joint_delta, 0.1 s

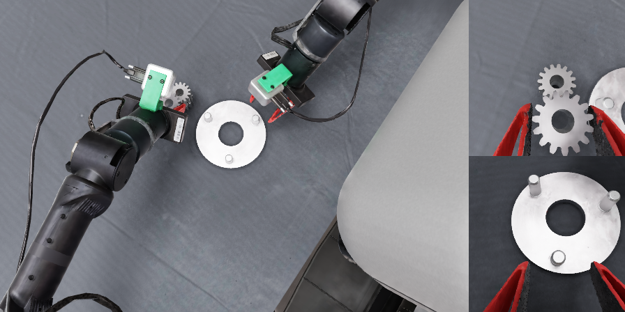R joints 7 126 -44 -45 -47 14, 303 -123 66, 18 61 -77, 96 -29 0, 44. L joints -20 156 -79 23 45 -3, 447 -22 90, 14 -62 -77, -97 -23 1, 42. Camera 221 111 784, 11 -17 -98, -84 -54 0

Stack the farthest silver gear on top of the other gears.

R500500500500500500499 L498500503505498500482
